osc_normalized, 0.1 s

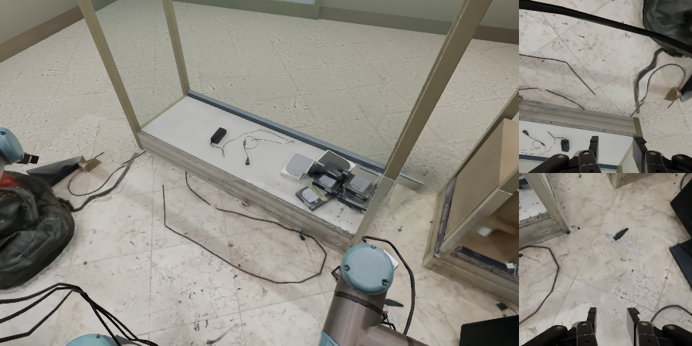R 316 -216 363, 21 -15 -96, -58 -82 0, 36. L 350 720 512, 59 -1 -81, 0 100 0, 40. Camera 18 -74 1088, 63 21 -75, 32 -95 0

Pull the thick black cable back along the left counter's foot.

done
